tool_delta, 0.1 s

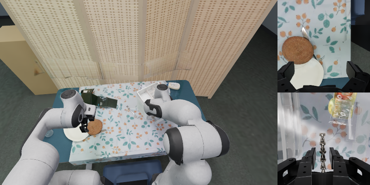R 144 982 557, 0 100 -2, 54 -2 -84, 24. L -334 845 405, 0 100 0, 3 0 -100, 85. Camera 1140, 0 78 62, 100 1 0

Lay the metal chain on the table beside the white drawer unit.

R500500500500500500476
